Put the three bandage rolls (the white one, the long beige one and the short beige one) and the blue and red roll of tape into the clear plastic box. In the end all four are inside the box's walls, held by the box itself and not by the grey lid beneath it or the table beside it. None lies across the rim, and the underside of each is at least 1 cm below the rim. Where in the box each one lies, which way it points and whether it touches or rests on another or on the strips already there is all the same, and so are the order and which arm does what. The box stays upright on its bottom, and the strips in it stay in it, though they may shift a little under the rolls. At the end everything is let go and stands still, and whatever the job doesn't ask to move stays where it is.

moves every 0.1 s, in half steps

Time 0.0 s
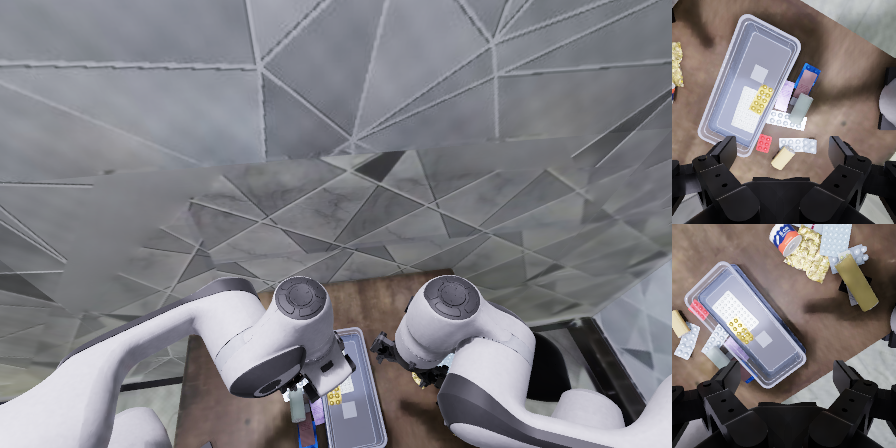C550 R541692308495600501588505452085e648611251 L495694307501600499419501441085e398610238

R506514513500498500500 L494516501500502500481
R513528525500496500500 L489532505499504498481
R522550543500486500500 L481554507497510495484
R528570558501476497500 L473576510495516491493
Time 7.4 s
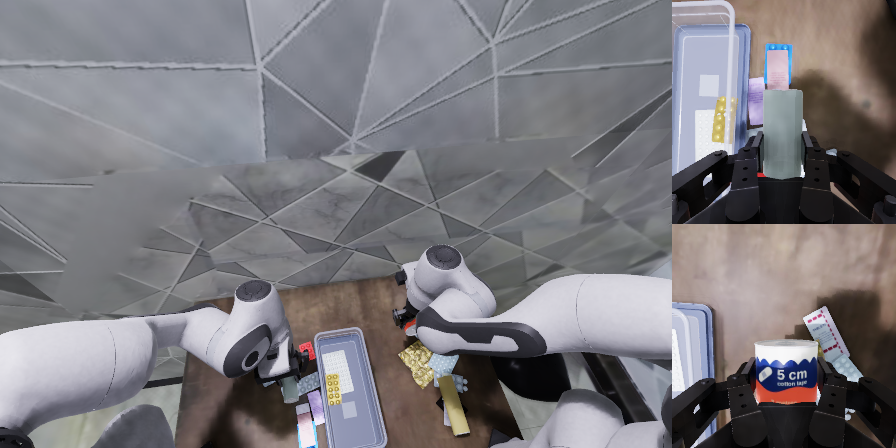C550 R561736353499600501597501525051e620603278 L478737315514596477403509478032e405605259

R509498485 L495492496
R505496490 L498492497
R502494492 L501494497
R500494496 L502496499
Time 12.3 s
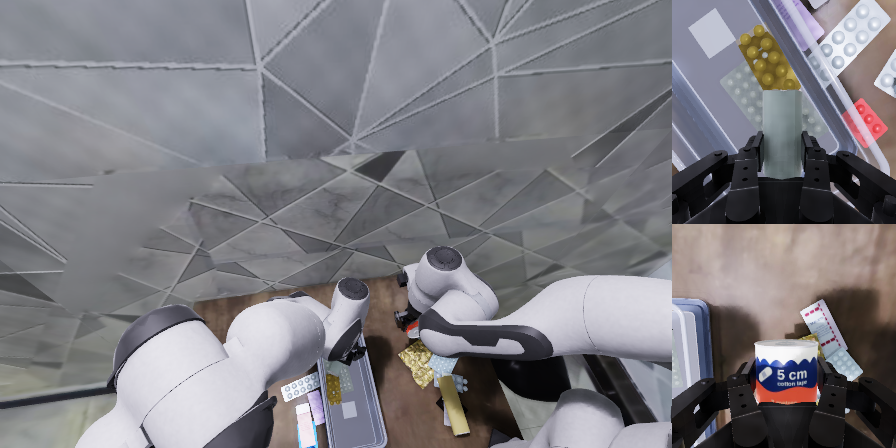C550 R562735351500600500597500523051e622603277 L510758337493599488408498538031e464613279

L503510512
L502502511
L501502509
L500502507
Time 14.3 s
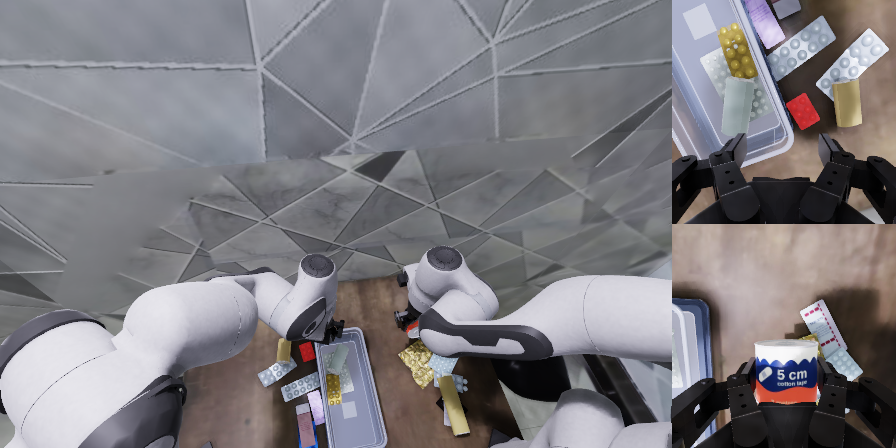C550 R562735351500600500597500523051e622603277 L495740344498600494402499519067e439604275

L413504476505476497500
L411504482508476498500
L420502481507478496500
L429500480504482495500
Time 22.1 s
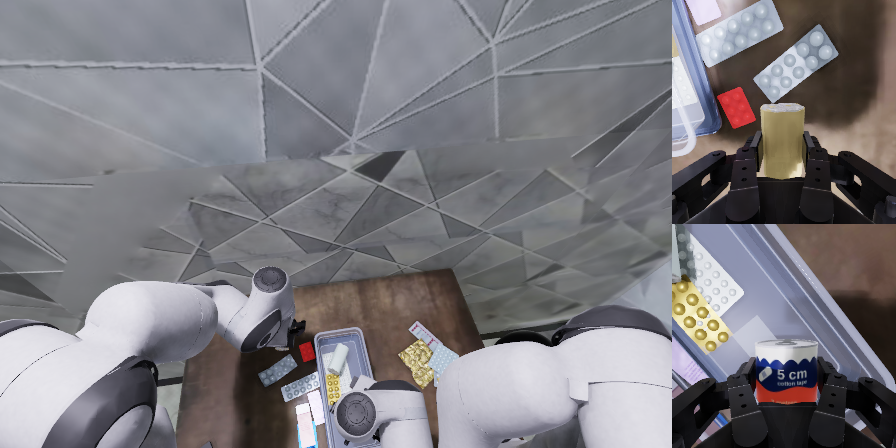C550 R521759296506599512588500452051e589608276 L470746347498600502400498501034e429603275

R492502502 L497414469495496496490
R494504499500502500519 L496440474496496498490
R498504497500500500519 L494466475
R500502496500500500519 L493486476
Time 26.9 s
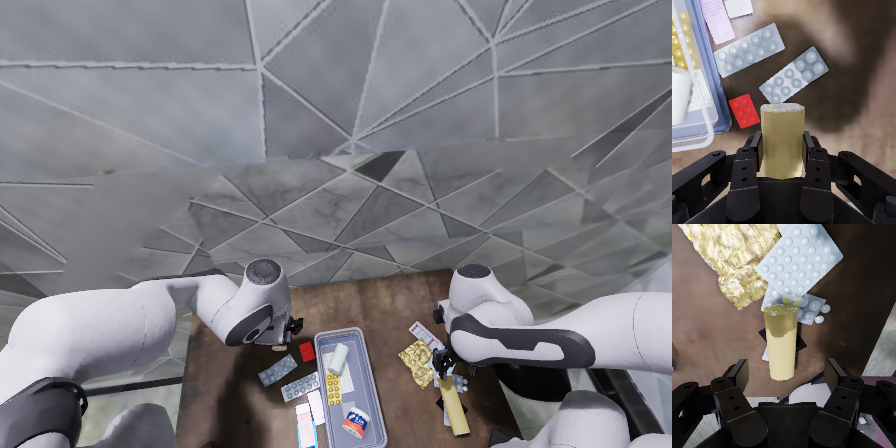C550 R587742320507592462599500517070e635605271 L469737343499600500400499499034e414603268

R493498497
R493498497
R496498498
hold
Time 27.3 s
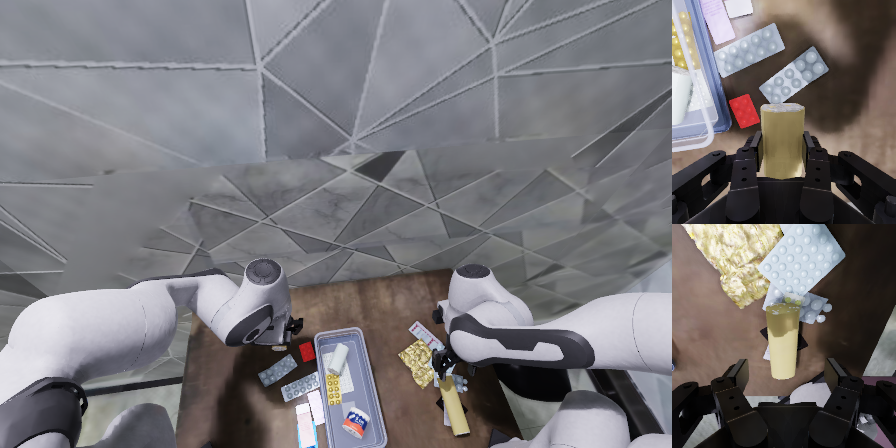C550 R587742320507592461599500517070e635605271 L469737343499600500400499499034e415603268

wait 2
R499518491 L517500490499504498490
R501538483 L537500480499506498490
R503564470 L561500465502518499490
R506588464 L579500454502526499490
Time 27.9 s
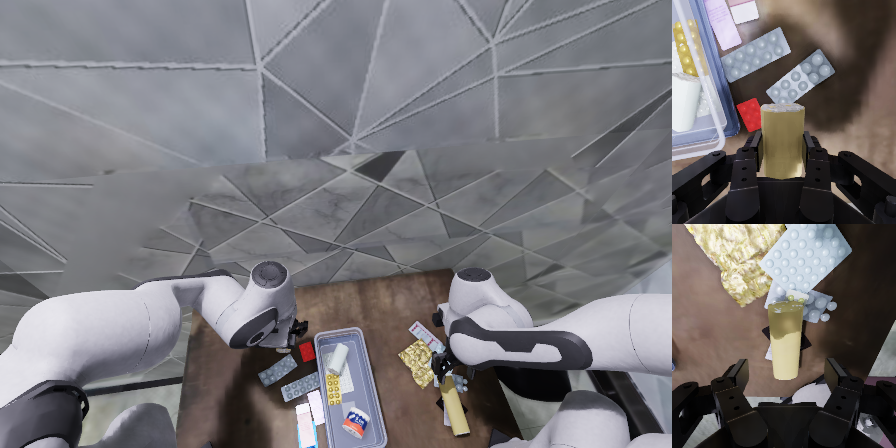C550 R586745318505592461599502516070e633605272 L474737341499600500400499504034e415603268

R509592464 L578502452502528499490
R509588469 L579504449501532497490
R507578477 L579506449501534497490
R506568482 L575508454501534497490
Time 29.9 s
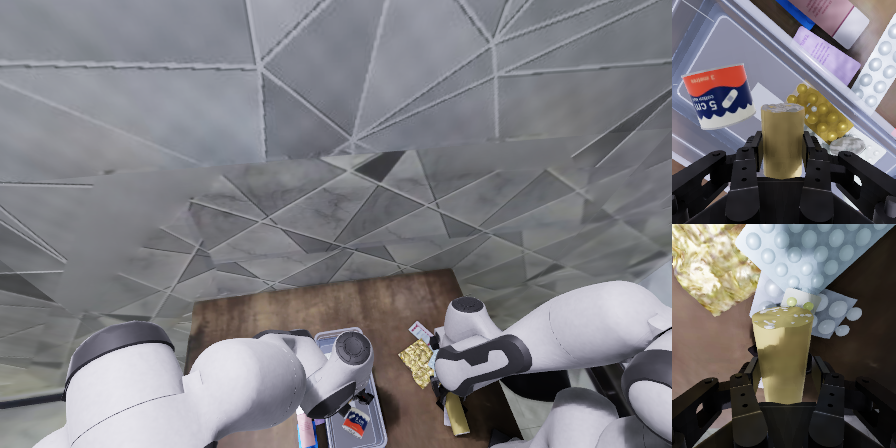C550 R588763311507592462599500517043e615604283 L517756313502600501425501566034e454607269

R498488504500500500460 L505536520504504500490
R498476508498500501461 L505520523
R495450519498500501461 L503510524
R494424529498502501461 L504504521
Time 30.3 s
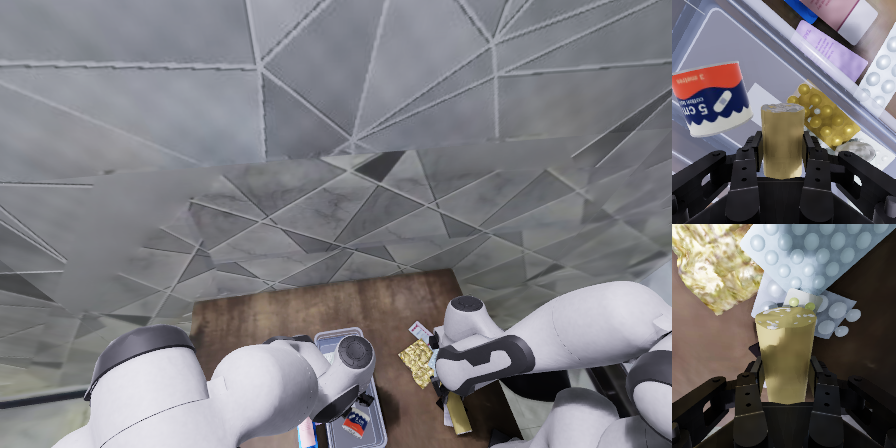C550 R588762311507592462598500519039e615604283 L517759313501600502425500566034e459609269

R491400539 L503502520
R489388544501506502490 L502504518
R492390540502506499490 L500504516
R496390540502506499490 L499504514503502498522
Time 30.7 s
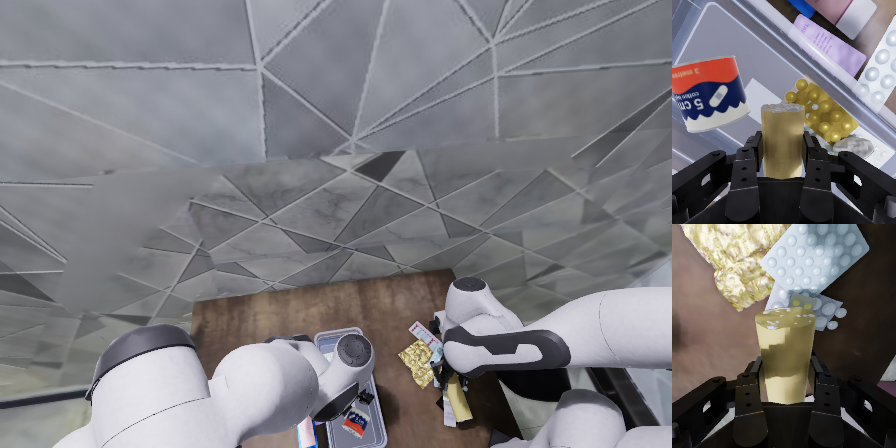C550 R586751316506592461598502519039e628604276 L517759315502600502425500566034e459609269

R501392539502506496490 L499504510502502499522
R505412532503506493490 L500502504502500499522
R510438524503504493490 L502502499500500500516
R515462512502504492490 L502502499500500500508
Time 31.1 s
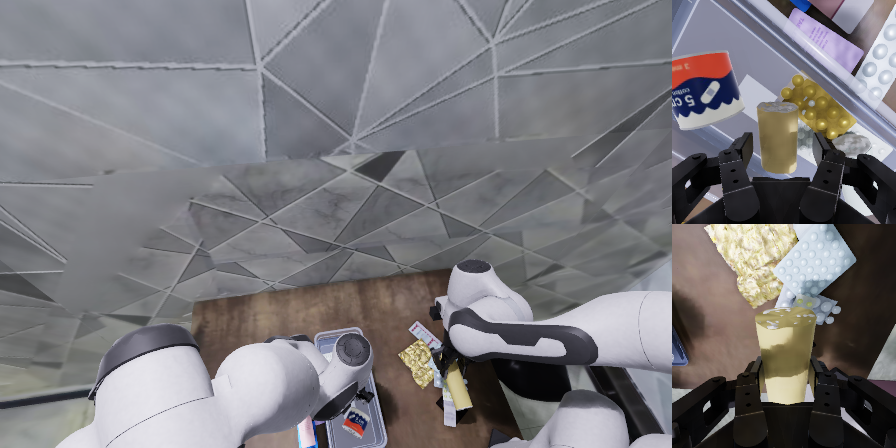C550 R583739321503592461598504518039e637605270 L517759316503600503426500567056e460609269

R519478507501504490490 L501486497
R519484505501504490490 L500470500
R520484506503504489490 L499440498
R520484506503504489490 L497412495
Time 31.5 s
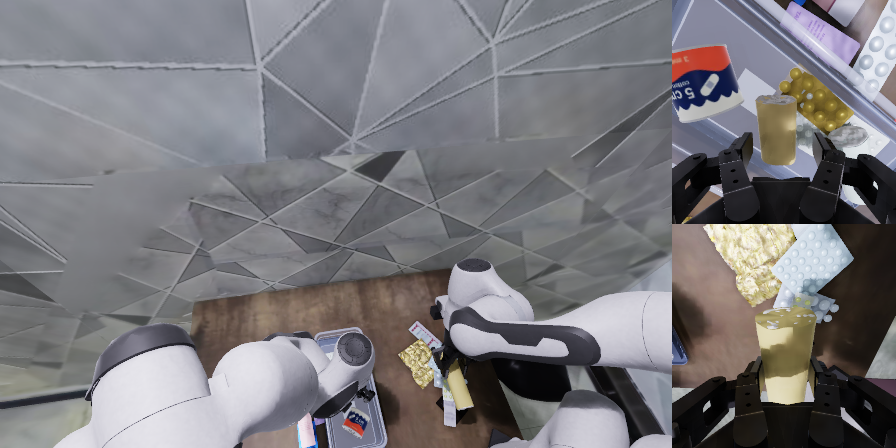C550 R584738321505592461598503518039e637605270 L518757318503600505427498568056e458608270

R516486507502504492490 L494404487
R508488505 L478394483493496500529
R504492502 L459394483491496501529
L444394485492496502526
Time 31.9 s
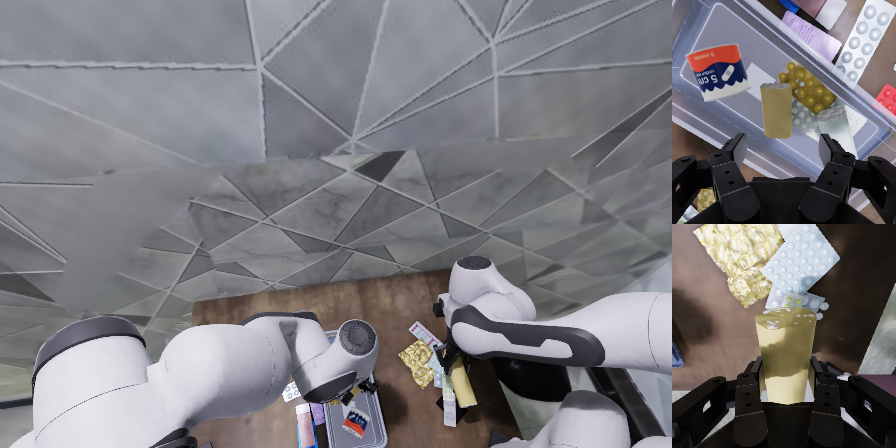C550 R586737322507592462599500516039e638606268 L518744319503600505427499568072e444604270

L447422483494496501518
L428438483494496501509
L410454483494496501500
L390460485493496504500
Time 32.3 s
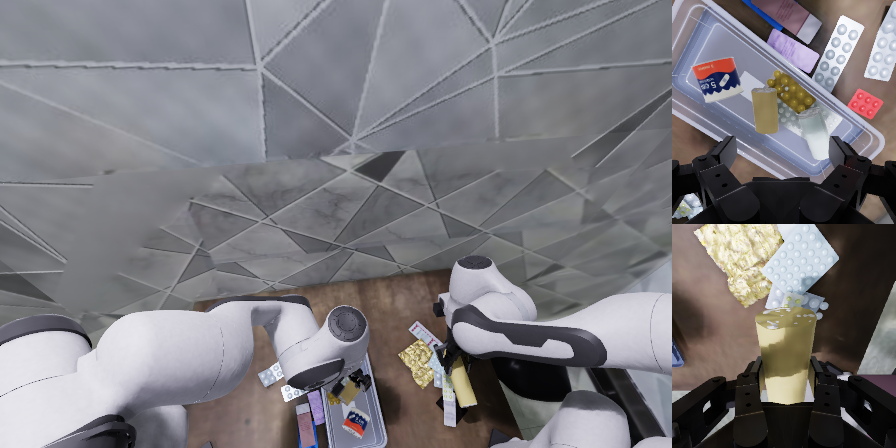C550 R586736322507592462599500516039e638606268 L511735320502600504427499568085e429603271

L407468482494496501500
L405464483494496501500
L402464482
L392462484
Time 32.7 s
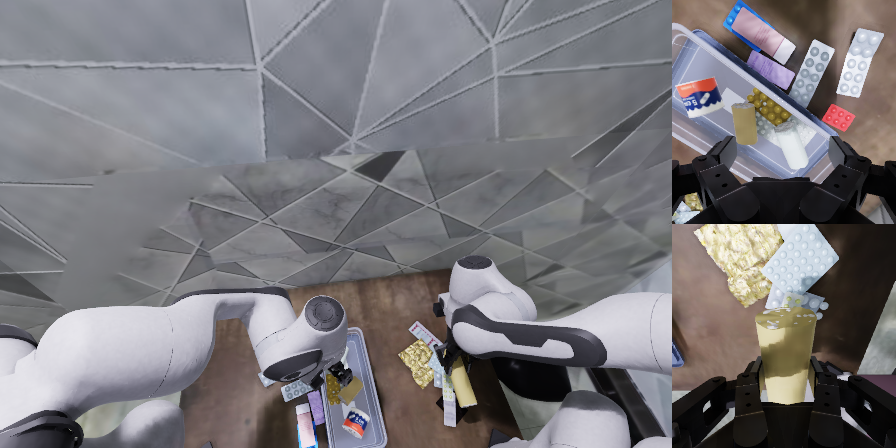C550 R586736322507592462599500516039e638606268 L500731322501600503426499567085e415603269

L410470483
L409470481
L406470480496502500500
L402470482
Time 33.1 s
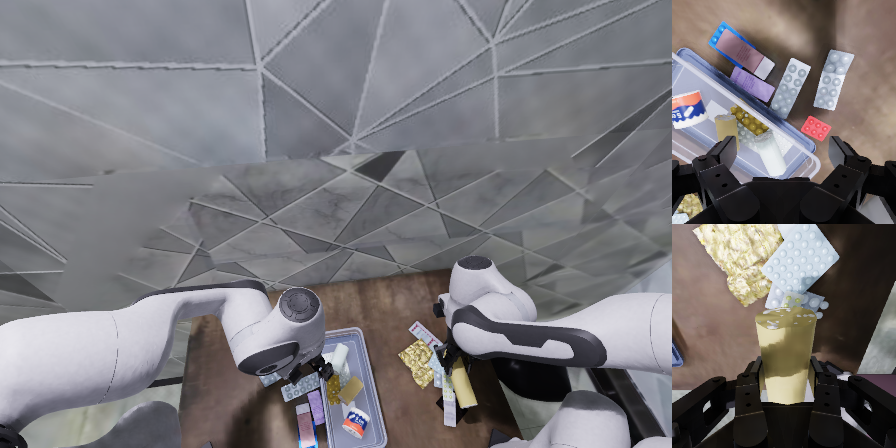C550 R586736321507592461599500516039e638606268 L489726323500600502425499566085e402606264

L411474482
L423478482
L433484478
L441488477
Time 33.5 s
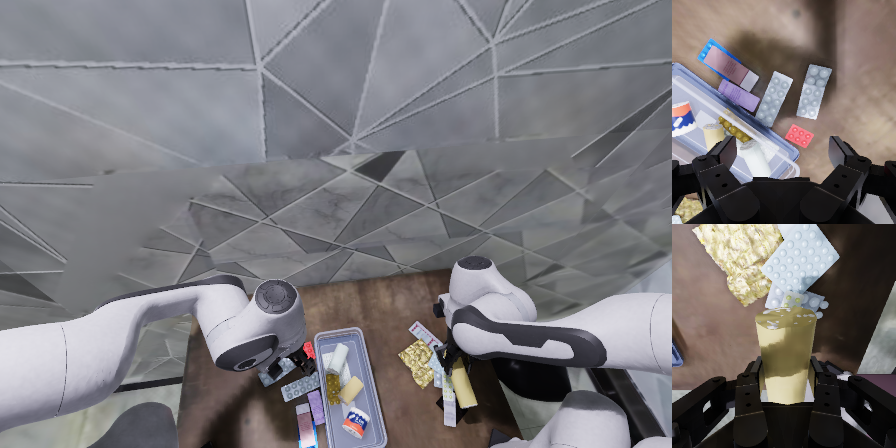C550 R586737321507592461599500516039e638606268 L479722324500600501425499566085e392610258

L449492477
L455494481
L460498480
L461500482
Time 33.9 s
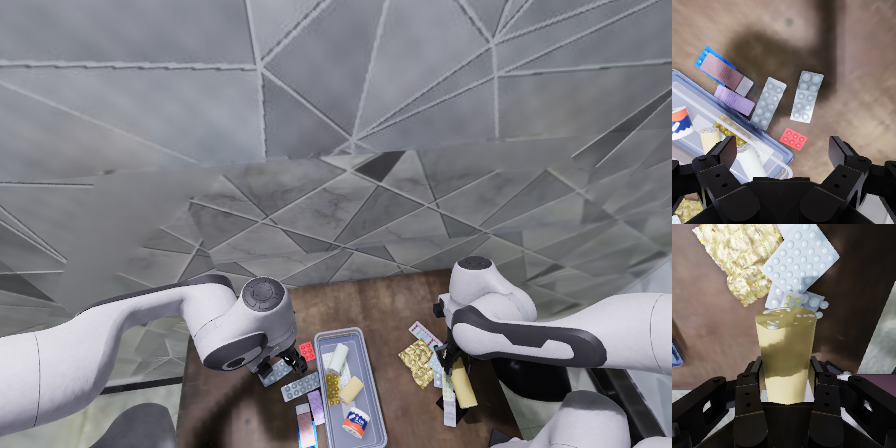C550 R586737321507592461599500516039e638606268 L476720324501600501425500566085e388612255

L462500481
L463500483497502502500
L466502483
L472504482
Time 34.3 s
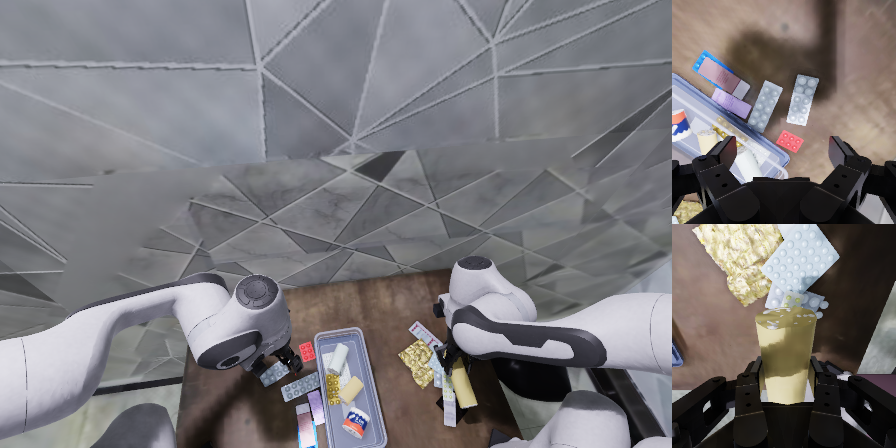C550 R586737321507592461599500516039e638606268 L473719324501600501425500566085e386614253

L477506481
L480508482
L481508481
L481508481
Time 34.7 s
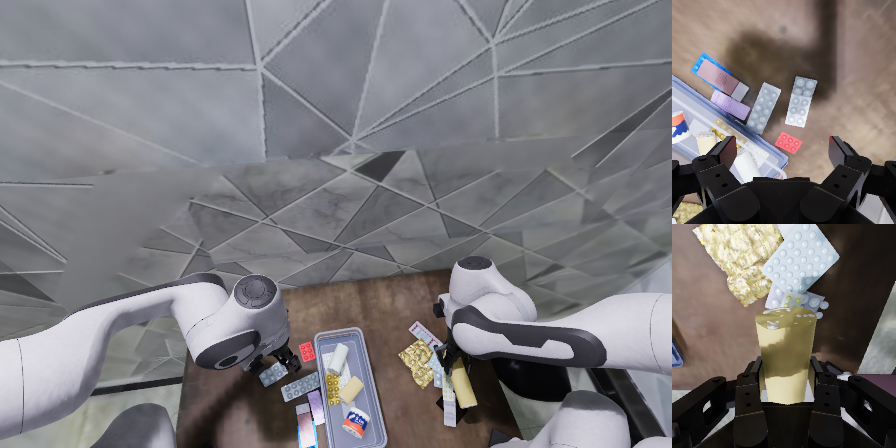C550 R586737321507592461599500516039e638606268 L472719323500600501425500566085e385614252

L485508483
L492504486
L498500492
L502498496
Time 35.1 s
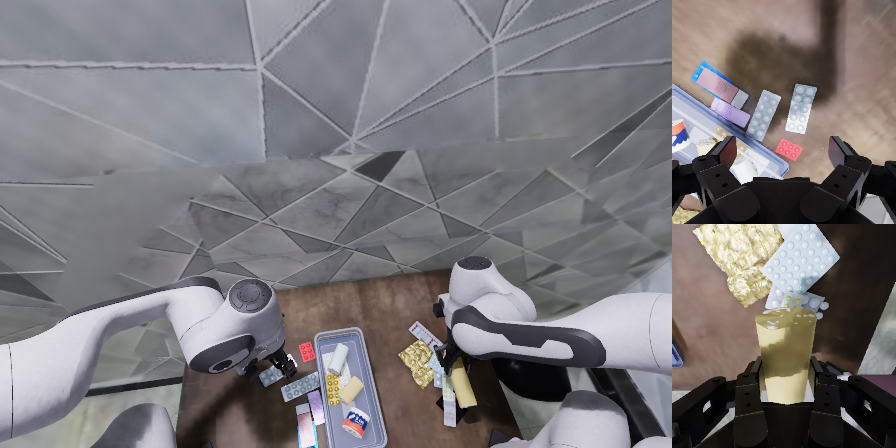C550 R586737322507592462599500516039e638606268 L470720321500600500426500567085e382616252

hold
hold
hold
hold
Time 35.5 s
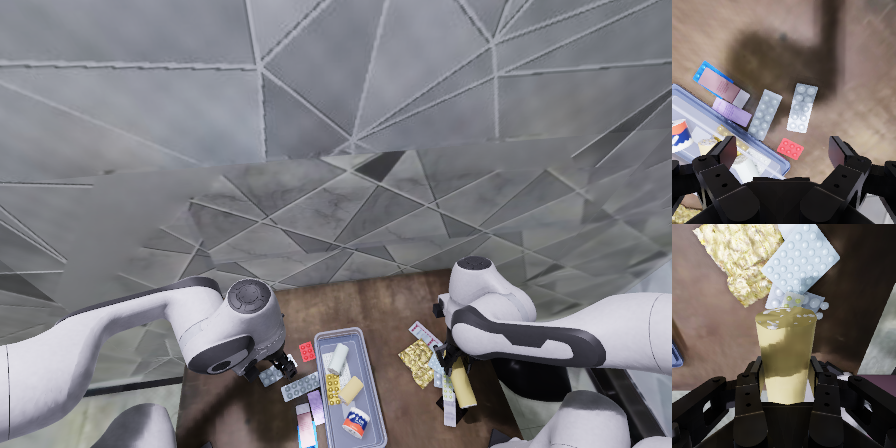C550 R586737322507592462599500517039e638606268 L470720321501600500426501567085e381617251

hold
hold
L499502503
L499502506
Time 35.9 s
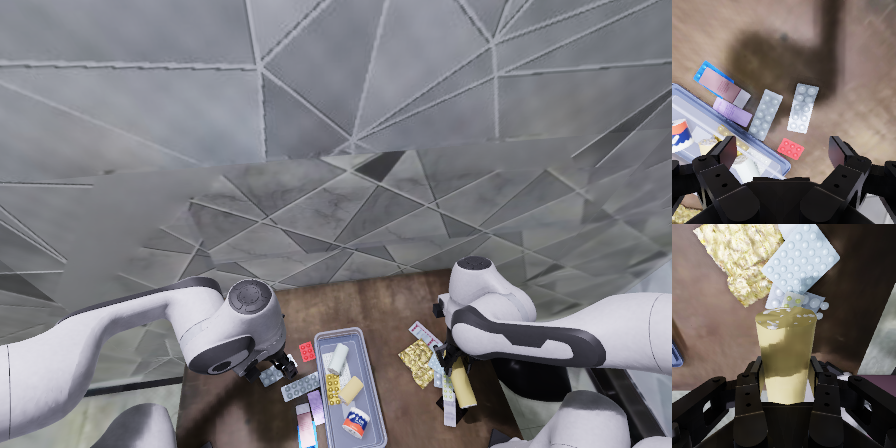C550 R586737322507592462599500517039e638606268 L470720321501600500426501567085e381617252

L499500506
L499500506
L500498504
L500498504
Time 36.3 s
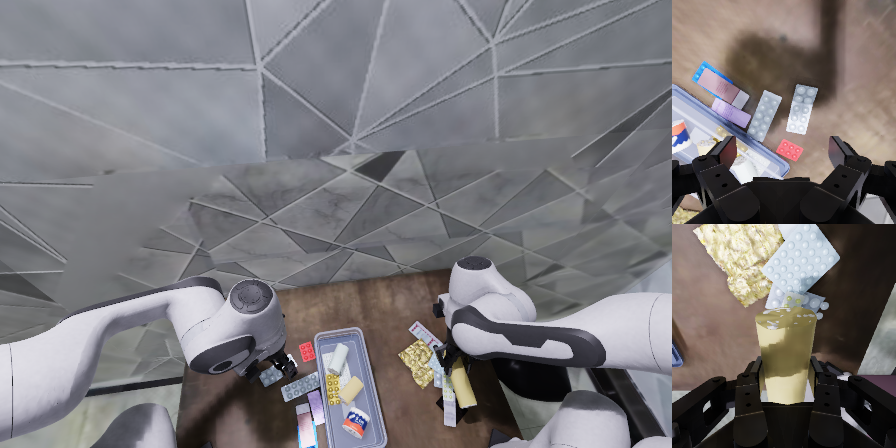C550 R586737322507592462599500517039e638606268 L470720321500600500426500567085e382616252

L500498504
hold
hold
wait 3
R480500503
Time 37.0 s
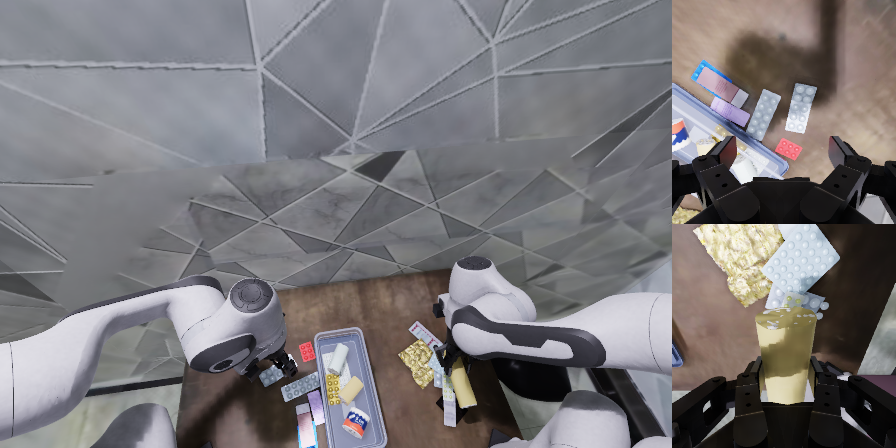C550 R586737322507592462599500517039e638606268 L470720322500600500425500567085e382616252

R463500504
R433500506500496500490
R416500509499492498490
R418500512500490496490
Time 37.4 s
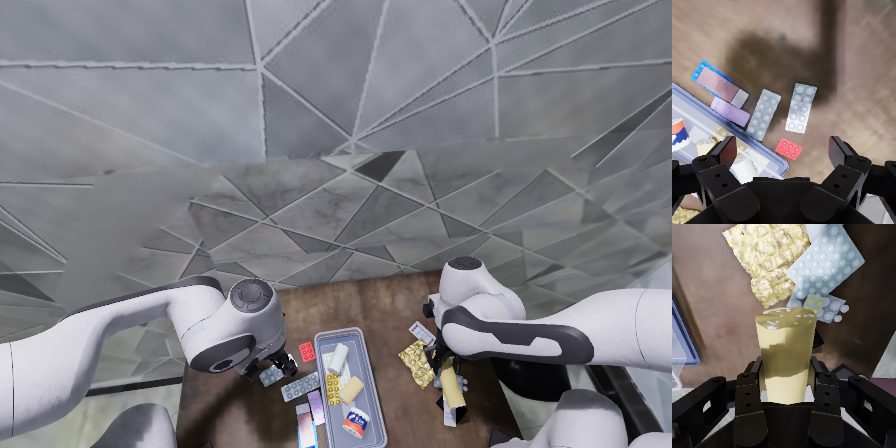C550 R579737321504592461598503517039e636605271 L470720322500600500425500567085e382616252

R413502516499490494490
R410502518499488494490
R408502519499488494490
R404504519499486494490
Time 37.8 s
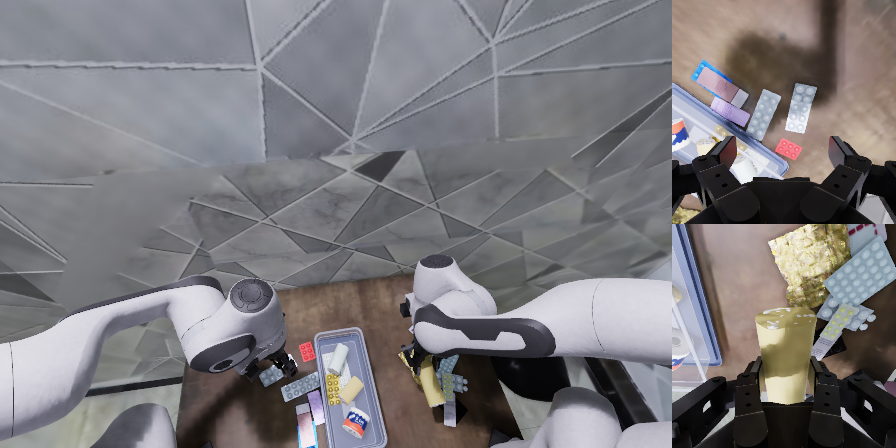C550 R564736322507592461597502523039e624604277 L470720322500600500425500567085e382616252

R401504518499486494490
R403504517499486494490
R401504518499486494490
R402504516497486495490
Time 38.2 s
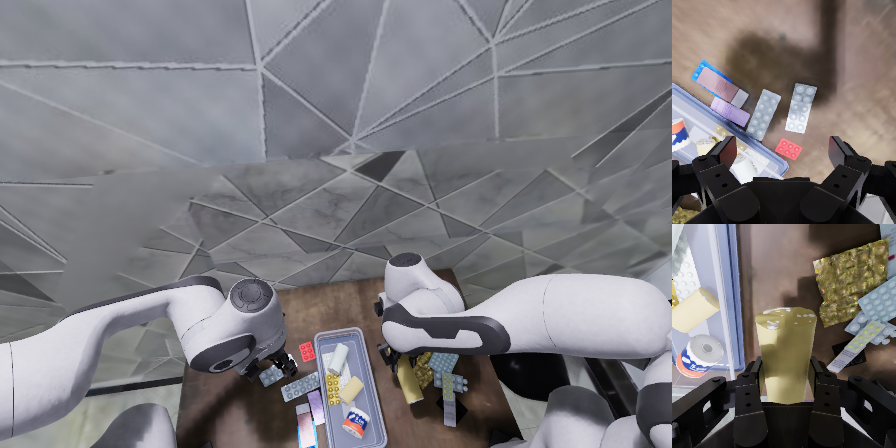C550 R549737324509592463596502529039e610604281 L470720322500600500425500567085e382616252

R403502515496488493490
R402500513494486494490
R401498511493486493490
R401498511494486494490
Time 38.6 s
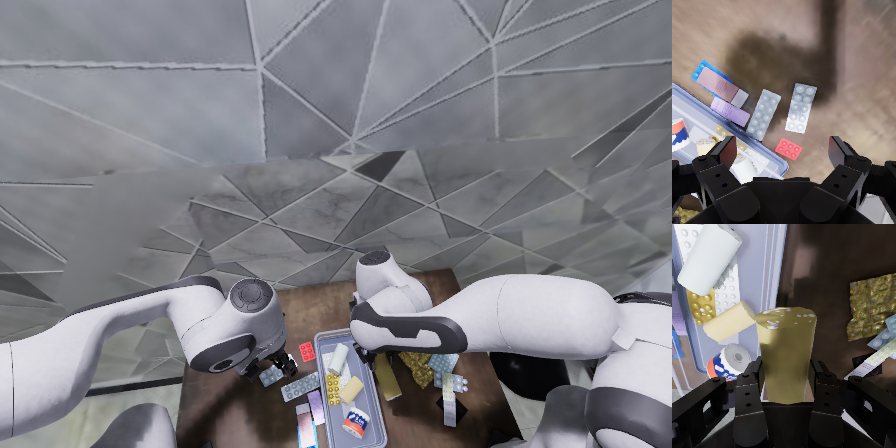C550 R535737326512592463594502534039e597606282 L470720322500600500425500567085e382616252

R400502509494486494490
R399504508494486494490
R402506508493486493490
R414530508493488493490
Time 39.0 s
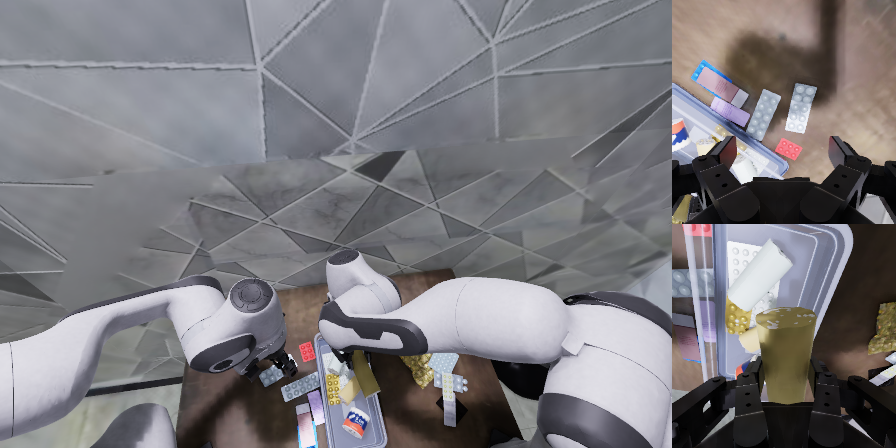C550 R523737327514592463592502539039e587610284 L470720322500600500425500567085e382616252

R425554508494492494490
R449554505494494494490
R472560503494496494490
R483558503495498496490
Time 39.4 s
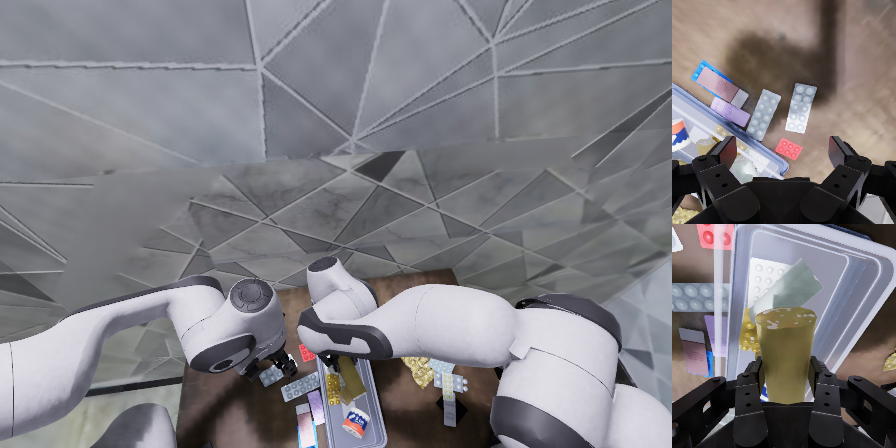C550 R514745327518591463590500543039e575616285 L470720322500600500426500567085e382616252

R489546505
R491536505
R491520505
R490508504
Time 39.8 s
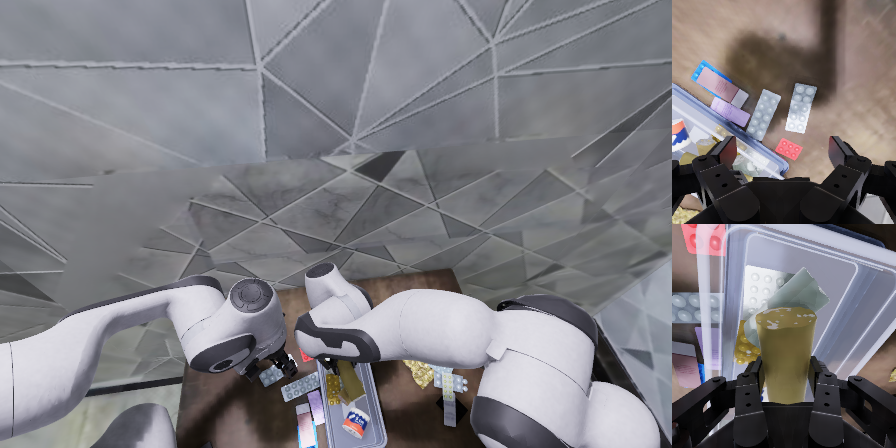C550 R514752327519591463590499543039e570619286 L470720322500600500426500567085e382616252

R490500504
R489496502
R491496501
R494498501
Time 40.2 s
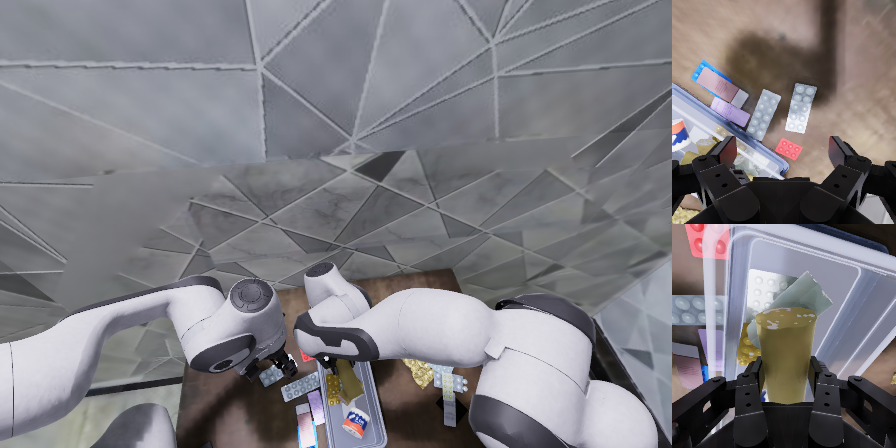C550 R513752328518591462590500543039e570620287 L470720322500600500426500567085e382616252

R497500499498500501531
R500502500500500500531
R501502497499500498531
R501502497499500498524
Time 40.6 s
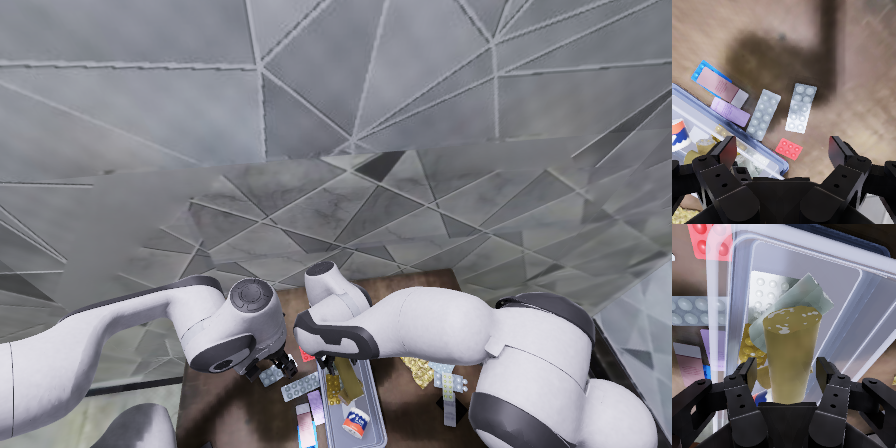C550 R513752328518591462590500543060e570620288 L470720322500600500426500567085e382616252

R501488497499500498515
R502476499499500498506
R506444499499500498515
R515416498499500498515
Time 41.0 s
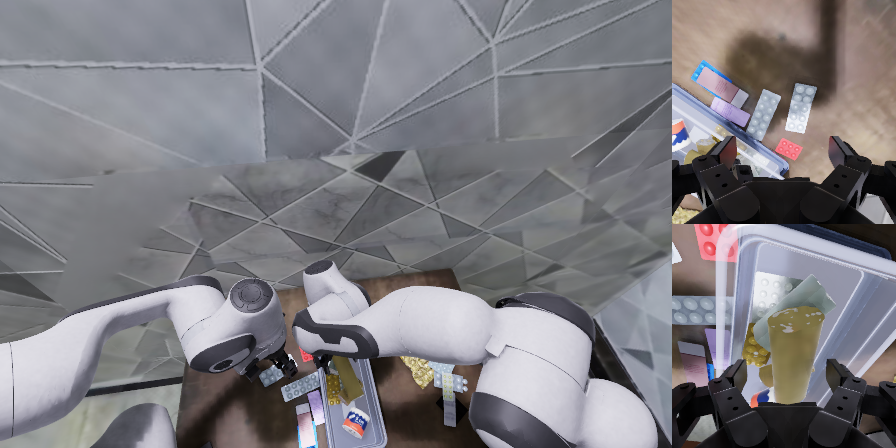C550 R512750328518591461590501543078e571619287 L470720322500600500426500567085e382616252

R546392498501500497512
R577378500
R599390498
R610414491
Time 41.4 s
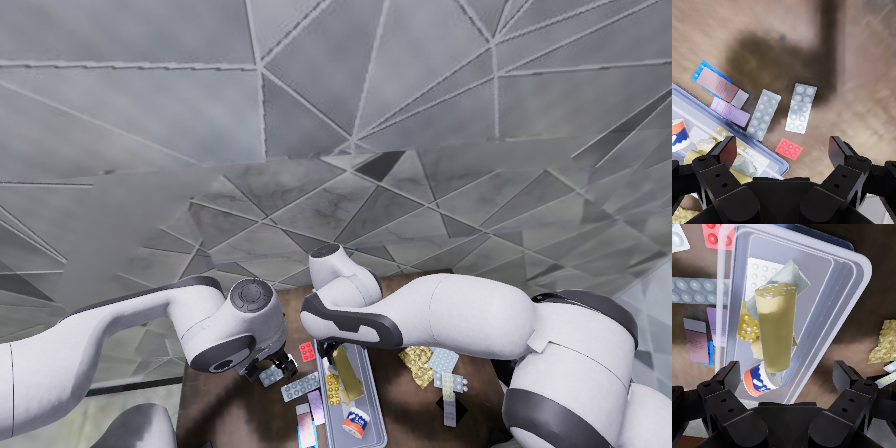C550 R518736330518591462589501545085e580613286 L470720322500600500426500567085e382616252

R608438485
R591460480
R578470478
R565476479
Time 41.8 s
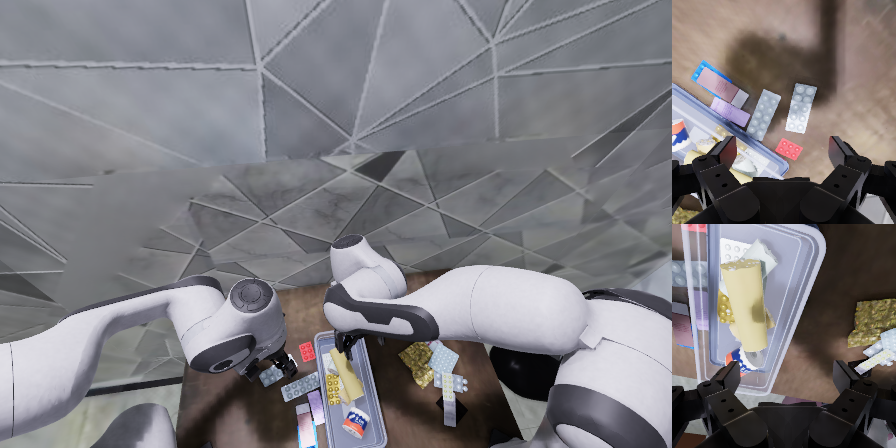C550 R527730331517591462590502544085e590609284 L470720322500600500426500567085e382616252

R560478482
R553480484
R548480487
R545482486
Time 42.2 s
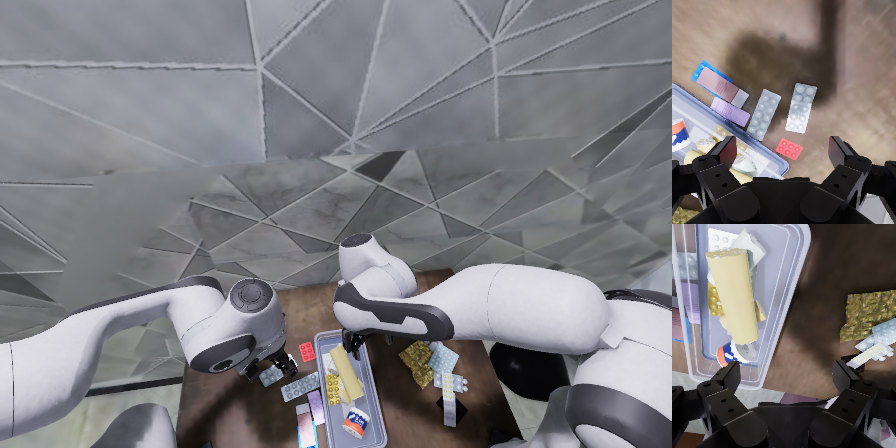C550 R532728330517591462590502545085e595607283 L470720322500600500426500567085e382616252

R543482486
R543484486
R541484487501504494500
R537488487501504494500
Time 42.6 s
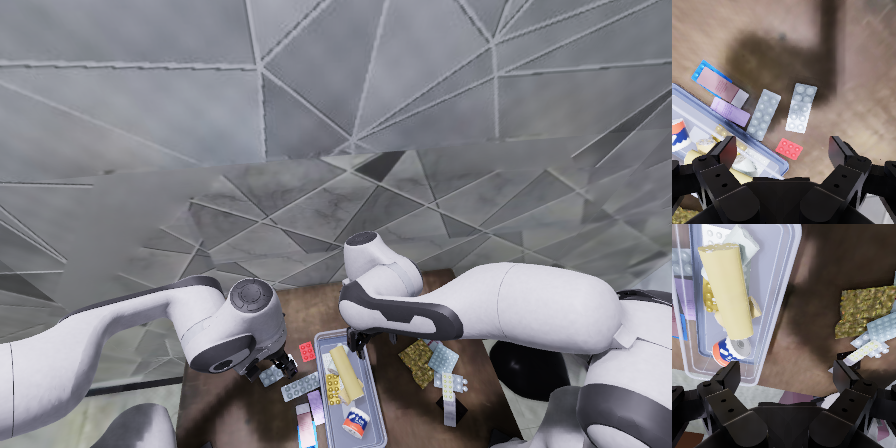C550 R535726330517591462590502544085e597606283 L470720322500600500426500567085e382616252

R531490486
R527492486
R525494487501502494500
R525494487501502494500
